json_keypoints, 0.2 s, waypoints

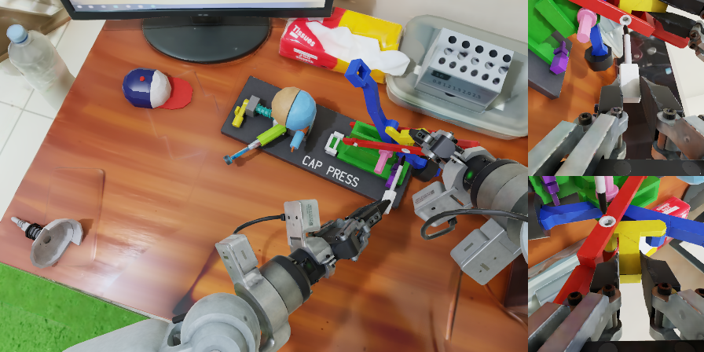R 571 -116 178, 54 43 -72, 9 82 56, 15. L 466 -98 148, 82 -52 -25, -6 -50 86, 15. Camera 240 4 842, 29 10 -95, 32 -95 0
{"right": {"points": [505.2, -168.0, 264.3, 569.0, -130.7, 168.2, 572.1, -102.1, 187.7]}, "left": {"points": [368.0, -35.2, 178.2, 464.9, -106.7, 163.7, 466.9, -88.9, 133.0]}}

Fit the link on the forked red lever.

{"right": {"points": [504.8, -167.9, 264.1, 569.5, -124.4, 172.3, 571.2, -107.9, 183.5]}, "left": {"points": [373.2, -34.2, 178.8, 470.6, -101.8, 157.9, 471.8, -91.9, 140.6]}}
